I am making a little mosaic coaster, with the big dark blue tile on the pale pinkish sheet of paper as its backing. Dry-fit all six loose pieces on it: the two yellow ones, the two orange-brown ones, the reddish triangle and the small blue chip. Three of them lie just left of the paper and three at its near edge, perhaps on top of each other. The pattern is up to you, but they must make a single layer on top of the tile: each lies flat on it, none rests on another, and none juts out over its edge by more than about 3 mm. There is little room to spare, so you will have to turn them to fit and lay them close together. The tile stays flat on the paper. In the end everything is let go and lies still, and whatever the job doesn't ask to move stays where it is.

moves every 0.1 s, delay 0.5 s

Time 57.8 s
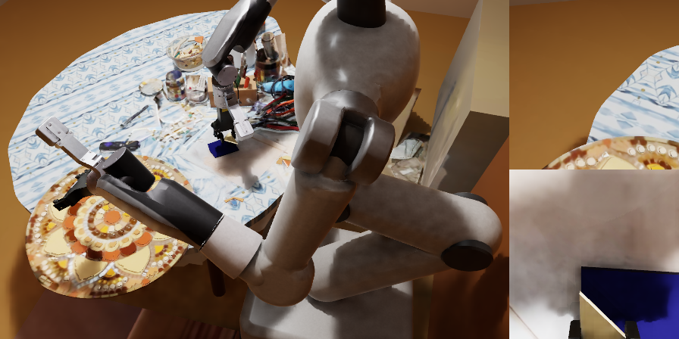C550 R481724469501600501410501456031e521614521 L392686392427560532540501592069e505673337

R500502499
hold
hold
hold
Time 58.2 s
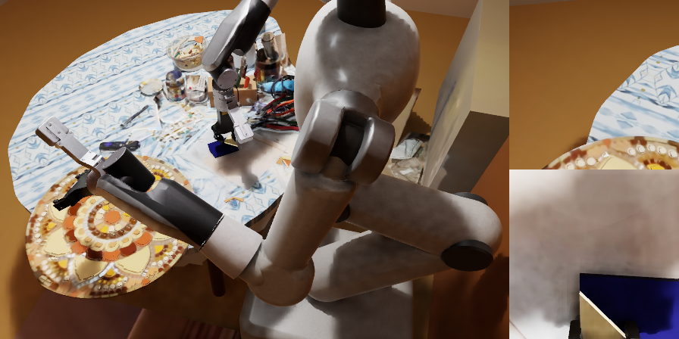C550 R481727469501600501410501456031e521616520 L392686392427560532540501592069e505673337

R500501499499499501514
hold
hold
R500500500500500500493
R500500500500500500491
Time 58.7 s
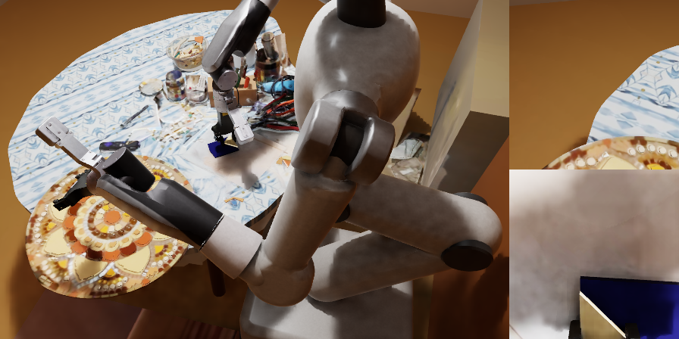C550 R481727469501600501410501456031e521616520 L392686392427560532540501592069e505673337

R500500500500500500494
hold
hold
hold
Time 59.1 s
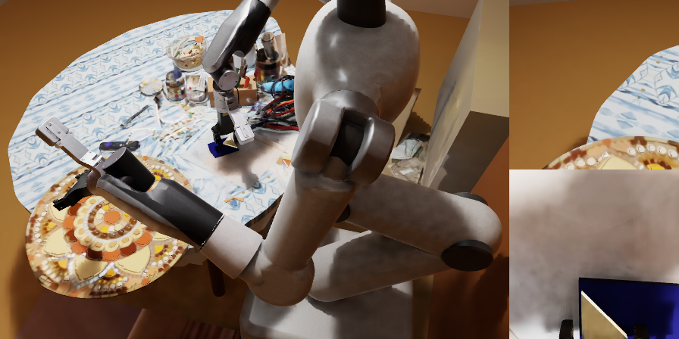C550 R481727469500600500411500455041e521616520 L392686392427560532540501592069e505673337

hold
R500496500
R500493500
R500487493500504500500
R500483486500507500500
R501486474500507501500
R502490465500506501500
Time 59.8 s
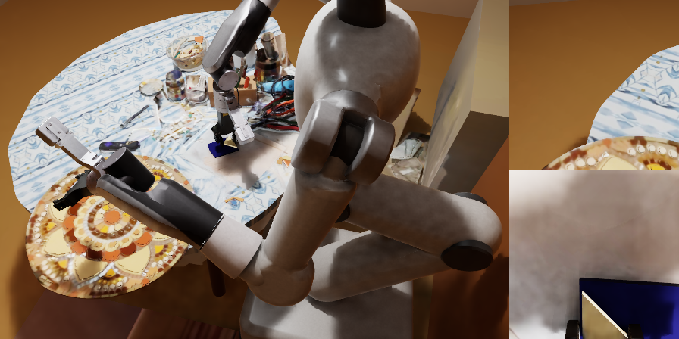C550 R481727469501600500411501455035e521616520 L392686392427560532540501592069e505673337

R504493460499506500500
R503496475499503500500
R503498475499503500500
R503498469500506500500
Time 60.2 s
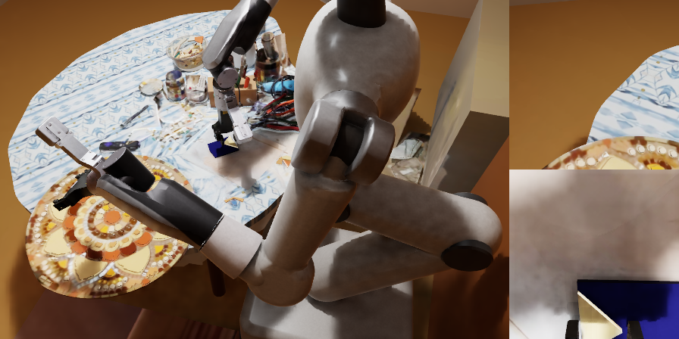C550 R482722464500600501407500463035e519616519 L392686392427560532540501592069e505673337

R505497459499506500500
R503499474499503500500
R503500475499503500500
R503500469500506500500
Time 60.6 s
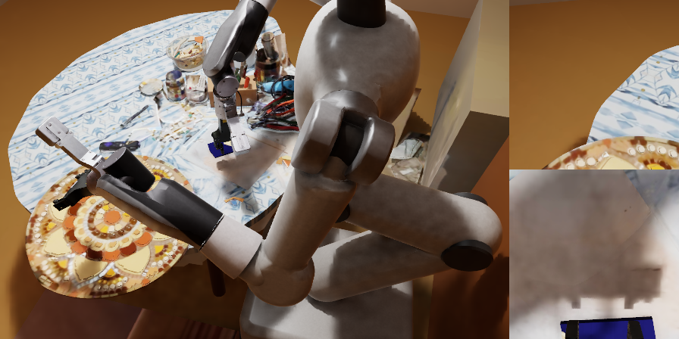C550 R483720451500600501404500471035e513619514 L392686392427560532540501592069e505673337

R505500460499506499500
R503500475499503499500
R502501477499503500500
R502501476500505500500
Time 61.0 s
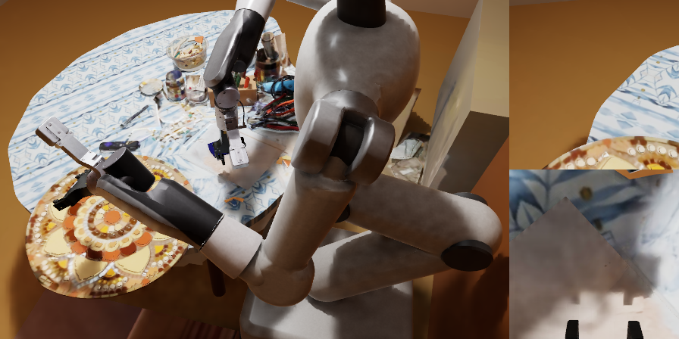C550 R484719440500600501402500479035e509623507 L392686392427560532540501592069e505673337

R504501473499504500500
R503501478500504500500
R502501483500503500500
R500500488
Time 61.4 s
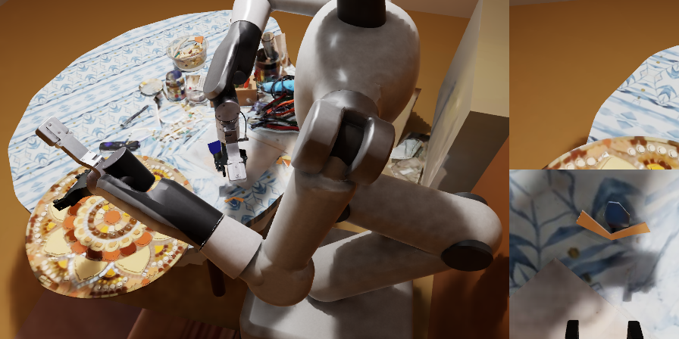C550 R484719431500600500401500484035e505628501 L392686392427560532540501592069e505673337

R498499493501502501500
R499500493500503500500
R496499494501502501500
R499500493500503500500e493489489
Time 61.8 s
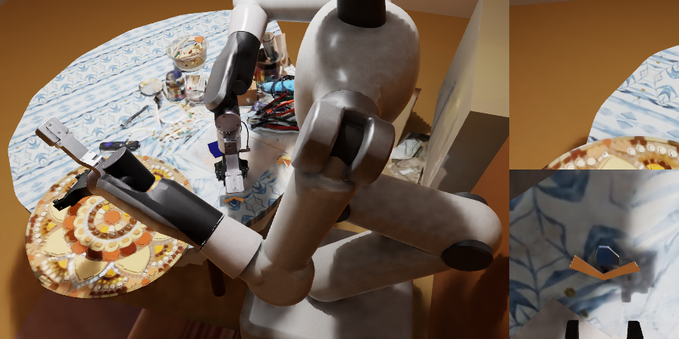C550 R487720421500600499401500490035e502630495 L392686392427560532540501592069e505673337

R498500493
R497500494501502501500
R499500496
R498499499
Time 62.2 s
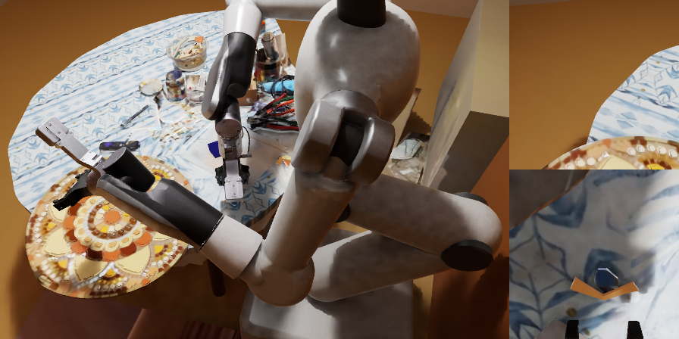C550 R487720418501600499400501493035e499626491 L392686392427560532540501592069e505673337

Re498494498
hold
R498500500
hold
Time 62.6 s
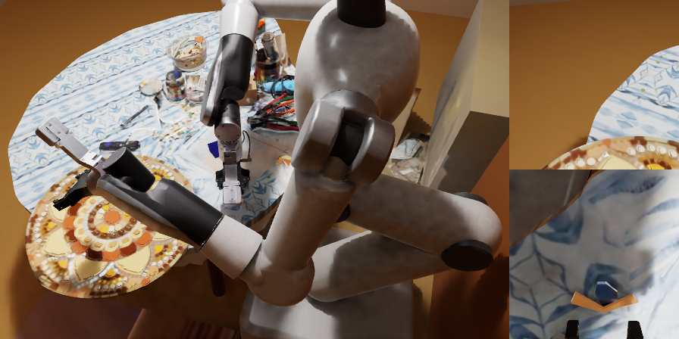C550 R487720415500600500400500496035e497624488 L392686392427560532540501592069e505673337

hold
hold
R499500500500506500479
R499501500500512500479
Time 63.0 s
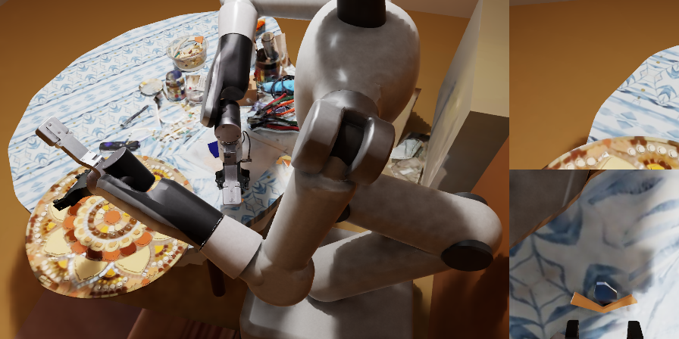C550 R486720416500600500400500496035e496623487 L392686392427560532540501592069e505673337

R497501500500515500486
R496501500500517500500
R495501500500518501500e500501499
R497502500500518500500e501504500
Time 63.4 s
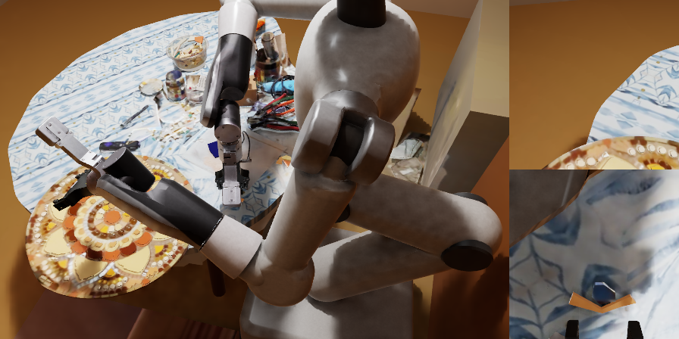C550 R487720415500600500400500499029e496623487 L392686392427560532540501592069e505673337

R497502500500517500500
R498502499500518500500
R498503500500518500500
R497503500500518500500e495485493
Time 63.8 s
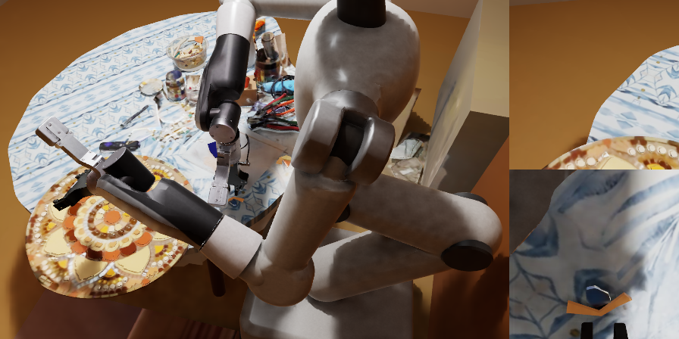C550 R485721415500600499403500524015e496623486 L392686392427560532540501592069e505673337

R497502501500518500500e494484493
R493500503502517501500
R496501501501518500500
R496502500500518500500
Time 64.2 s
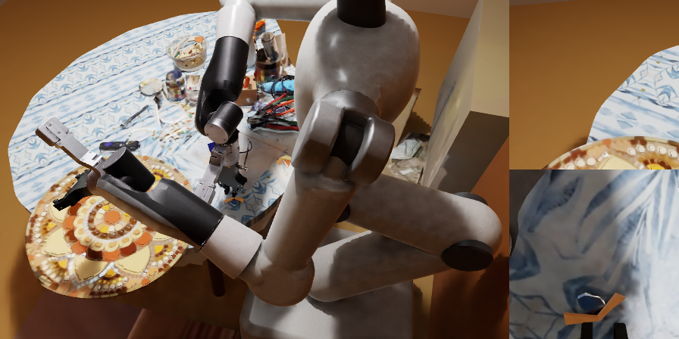C550 R484721415500600499412500548015e496623486 L392686392427560532540501592069e505673337

R497502500500518500500
R498502500500518500500e506519506
R498502501500516500500e507521508
R502503500499515499500
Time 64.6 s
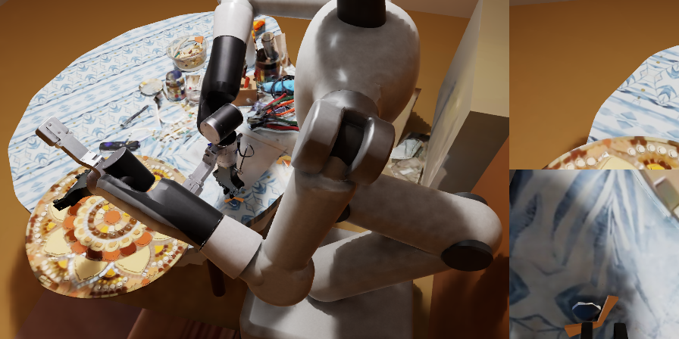C550 R483722414500600500428500569015e495621485 L392686392427560532540501592069e505673337

R501502500500509499500
hold
hold
hold
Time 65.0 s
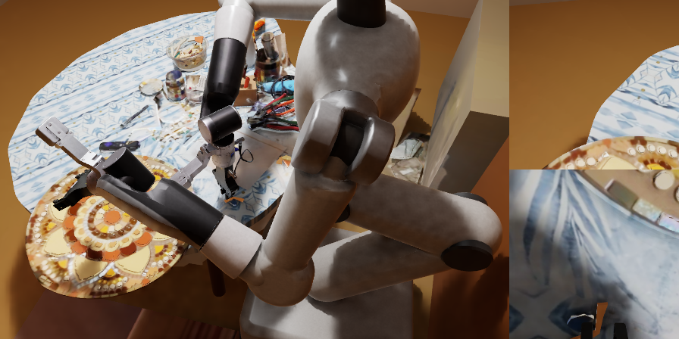C550 R482722414499600500447500585015e496624486 L392686392427560532540501592069e505673337

hold
R496504498
R492507496
R494506497
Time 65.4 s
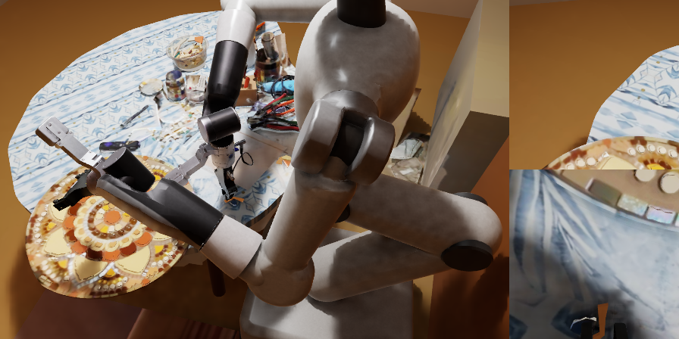C550 R482723414500600500454500589015e497627486 L392686392427560532540501592069e505673337

R498507499e504513501
R499508500e506515502
R501509500
R500506501
R500506501
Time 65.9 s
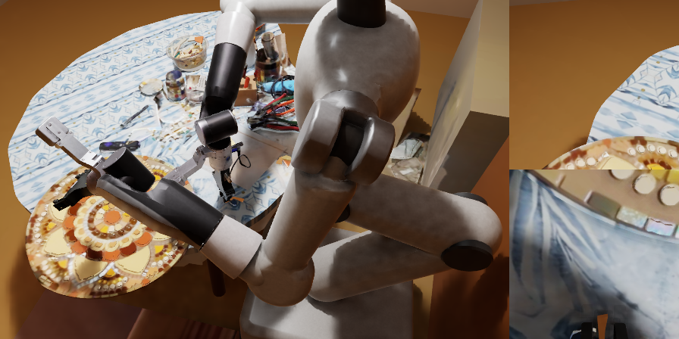C550 R480725413500600500454500589015e497629485 L392686392427560532540501592069e505673337

R500507501
R500506501e505510502
R500505500e505510502
R501505500
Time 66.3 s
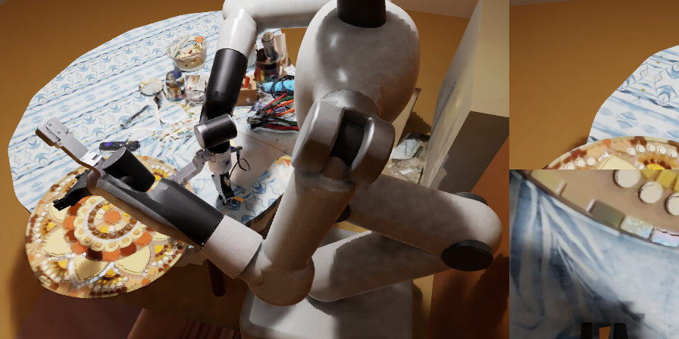C550 R480727413500600500454500589015e498632485 L392686392427560532540501592069e505673337

R500503502
hold
hold
hold
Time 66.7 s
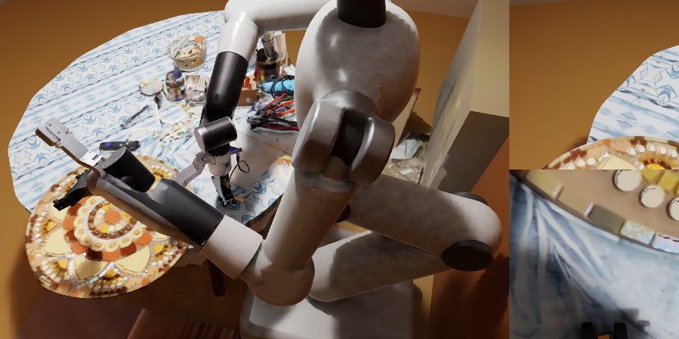C550 R480729413500600500454500589015e499634485 L392686392427560532540501592069e505673337

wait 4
R499501501500500500485
R499501501500500500485
R500500501500500500493
R500500501500499500494
R500500501500499500494
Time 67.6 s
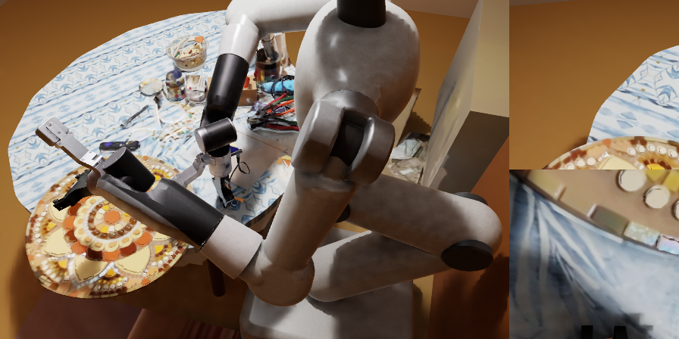C550 R480730413500600499454501589011e499635485 L392686392427560532540501592069e505673337

hold
R500496500
R500493500
R499486504499502500494
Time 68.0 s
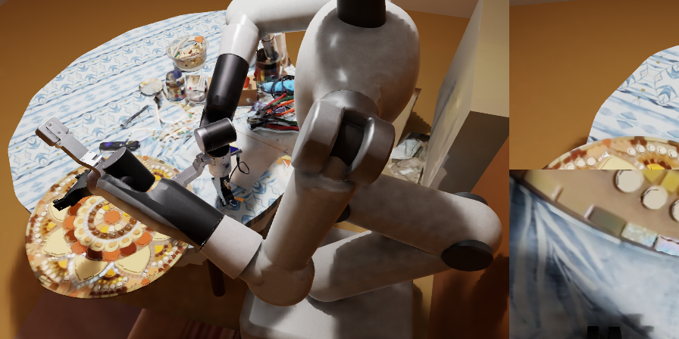C550 R480730413500600499454501589006e499635485 L392686392427560532540501592069e505673337

R498480509499503500494
R495481522500503500494
R494485530500503501494
R494488535500503501494
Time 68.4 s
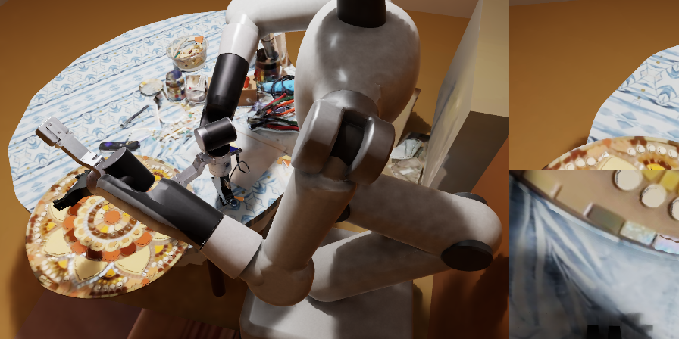C550 R480729413500600500453500588006e499634486 L392686392427560532540501592069e505673337

R495490535499503500494
R494493536499503500494
R494495536500503500494
R495496536500503500494
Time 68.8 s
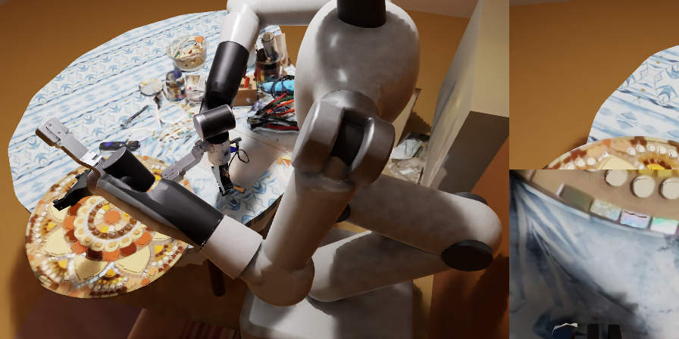C550 R479722423500600500457500590006e502630494 L392686392427560532540501592069e505673337

R494497537500503501494
R495498537500504501494
R496499534500503500494
R496499529500502500494
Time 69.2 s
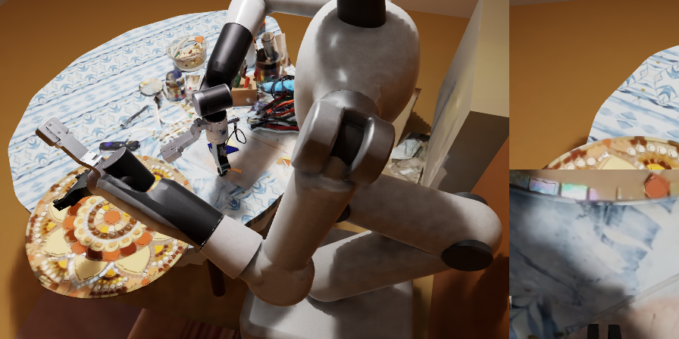C550 R478720436501600499461501592006e507627504 L392686392427560532540501592069e505673337

R496499524500502500494
R496499519
R496500516499502500494
R497499511
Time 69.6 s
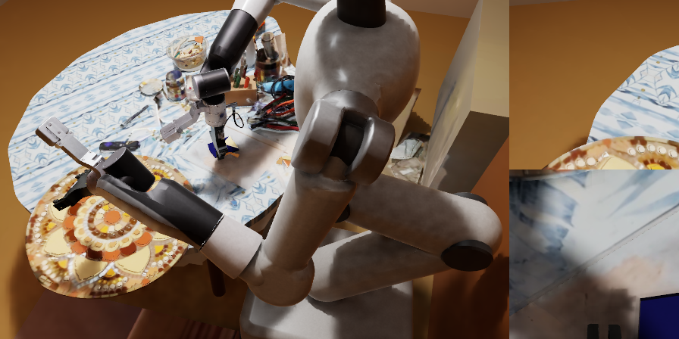C550 R476720450500600499464501593007e514624513 L392686392427560532540501592069e505673337

R497499509e502493503
R498500507500501500494e500493502
R496500509
R497500508500502501494
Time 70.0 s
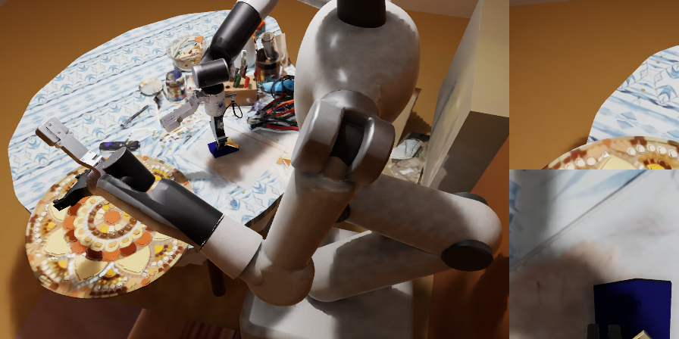C550 R475720459500600499466501594007e518623517 L392686392427560532540501592069e505673337

R498500508
R499500507
R500499503
Re498496499
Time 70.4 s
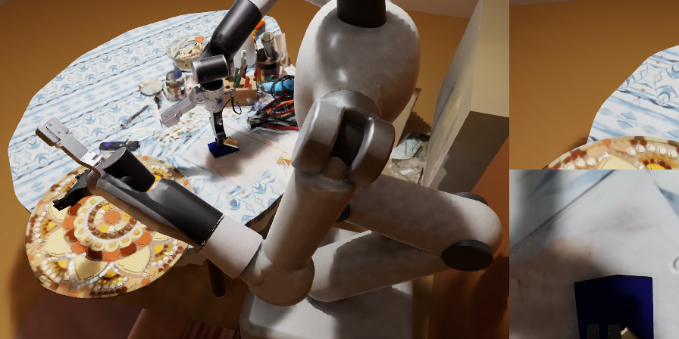C550 R475720461501600499468501595007e519621518 L392686392427560532540501592069e505673337

Re497496499
R499499498
R499499497
R500499497
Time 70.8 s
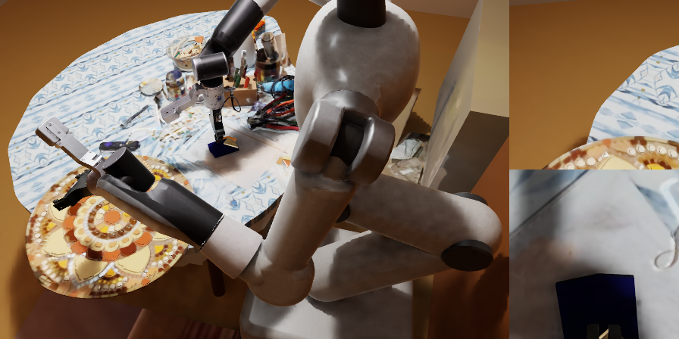C550 R474720464500600499469501595007e521621519 L392686392427560532540501592069e505673337

R500499498
hold
hold
hold
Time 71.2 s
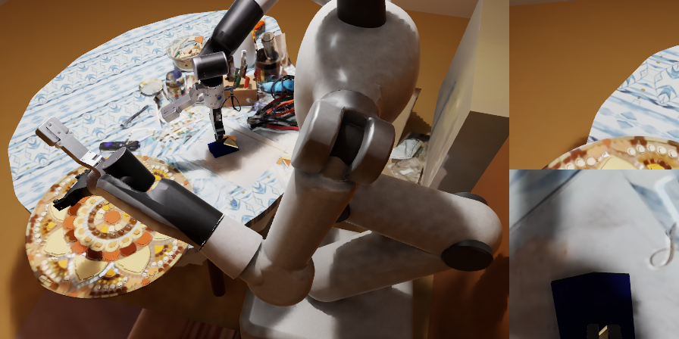C550 R474720465500600499469501595007e520620519 L392686392427560532540501592069e505673337

hold
R495502498
R491504497
R491509498
R494512499
R497510500
R499508501
R499508501
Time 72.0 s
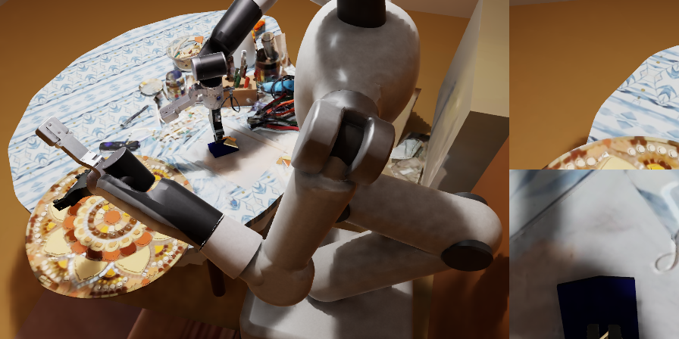C550 R472721463500600498469501595007e519621518 L392686392427560532540501592069e505673337

R500509501e495499496
R500509501e495498496
R499507503
R498506503
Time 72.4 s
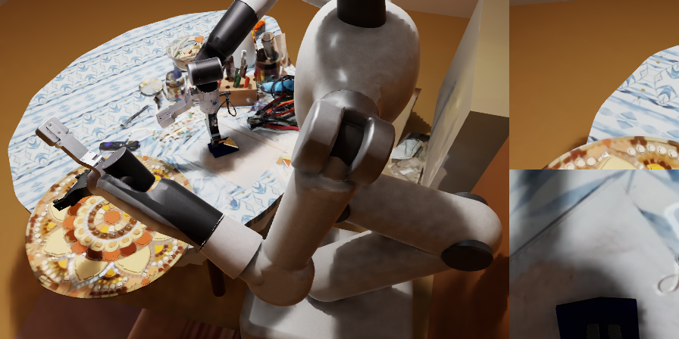C550 R471724463500600498469501595007e517622516 L392686392427560532540501592069e505673337

R500505502
R501504502
R500502502
R500502502
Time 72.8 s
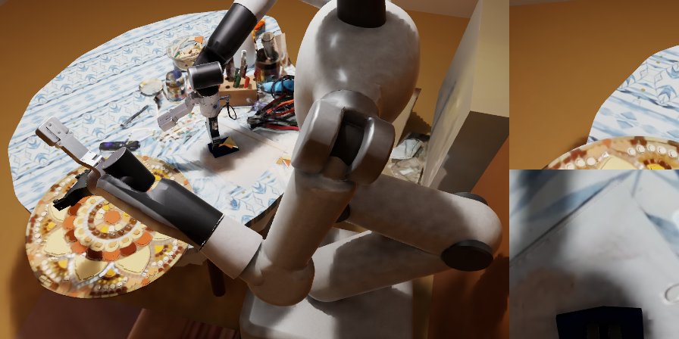C550 R471727462500600498469502595007e516622516 L392686392427560532540501592069e505673337

R500502502
R500502502
hold
hold
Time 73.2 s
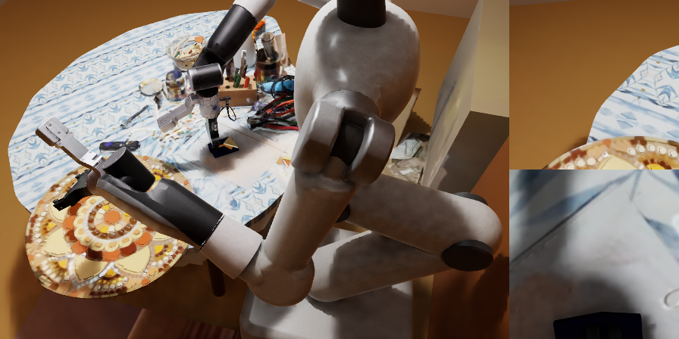C550 R471728463500600499469501595007e516623515 L392686392427560532540501592069e505673337

hold
hold
R500500500500501500514
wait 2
R501500499500500499494
R501500499500500499493
R501500500500500500494
hold
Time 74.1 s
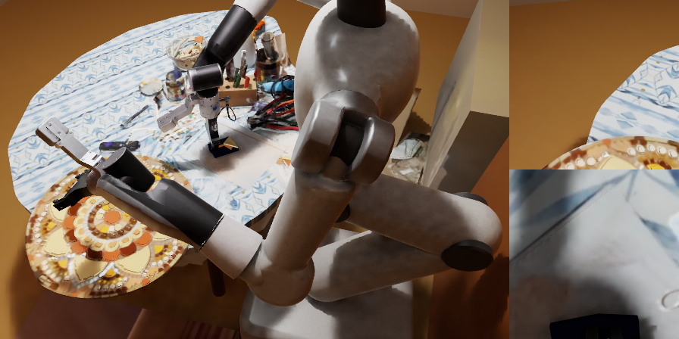C550 R470728463499600499469501595017e516623515 L392686392427560532540501592069e505673337

hold
hold
hold
R500496500
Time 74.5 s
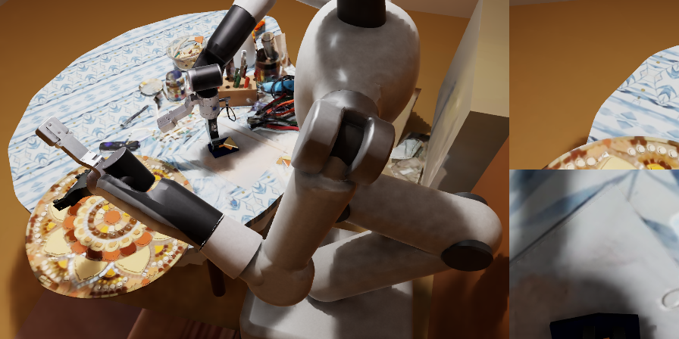C550 R471728463500600499469501595011e516623515 L392686392427560532540501592069e505673337

R500493500
R500491497500494500500
R500490495500488500500
R502490486500484500517
R505490478499482500517
R507492474499481500512e485488488
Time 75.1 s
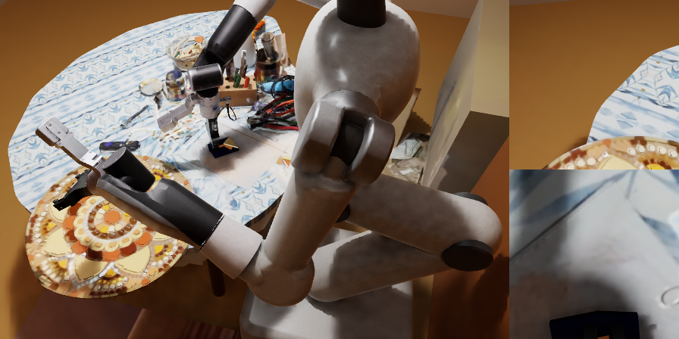C550 R471727463500600499468501595010e516622515 L392686392427560532540501592069e505673337

R506494475500481501500e483485486
R505495476501480501500
R507496475500481500500
R508498475500481500500
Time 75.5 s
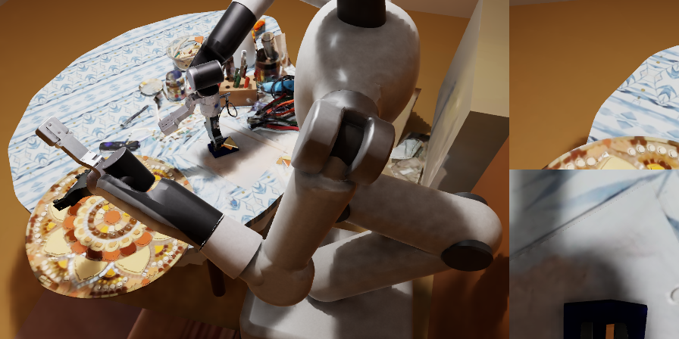C550 R473724459501600499450501587024e514620514 L392686392427560532540501592069e505673337

R508498475500481500500e481483478
R508498474500481500500e479478475
R504497477501480502500
R506498476500480501500
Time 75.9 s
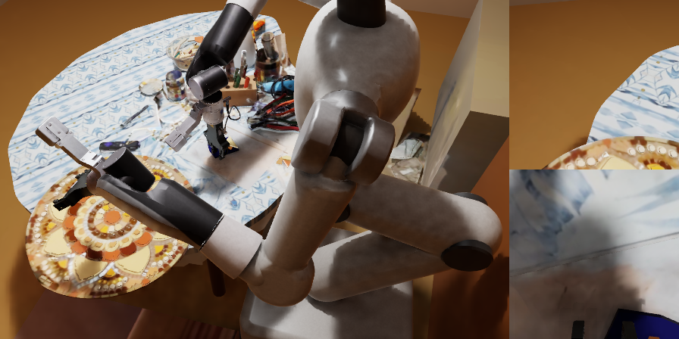C550 R475722449501600500429501570027e508616508 L392686392427560532540501592069e505673337

R509499475500481500500e484482471
R508499475500481500500e484480467
R506499477501480501500
R506500477501481501500
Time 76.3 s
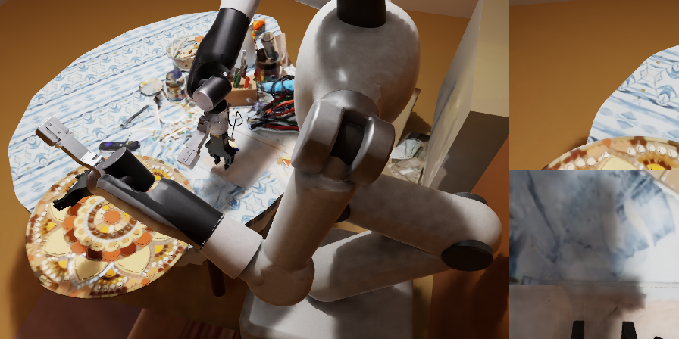C550 R479722438500600500411500546027e501611499 L392686392427560532540501592069e505673337

R506500478500483500500
R504500485500488500500
R502500489500491501500
R502500489500491501500
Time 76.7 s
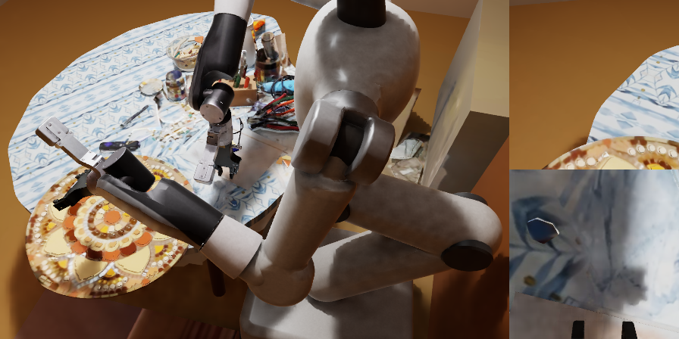C550 R481722430501600499403501524027e496607490 L392686392427560532540501592069e505673337

R502500489500492500500
R502500491501493500500e498505494
R500500492501494501500e499507497
R502501493499497500500
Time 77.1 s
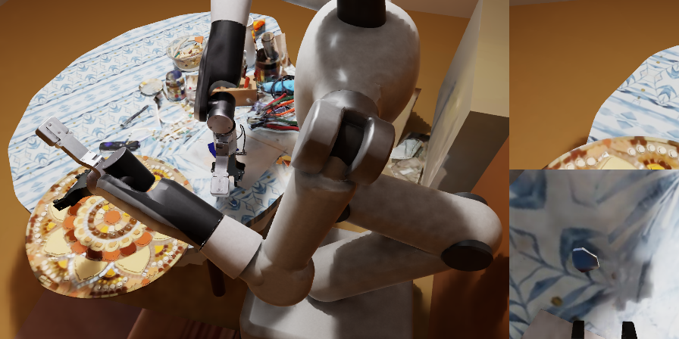C550 R484722423500600499400500503027e493605482 L392686392427560532540501592069e505673337

R502501494499495500500
R502501493500491500500
R502500493500490500500
R499499496500495500500e500503499
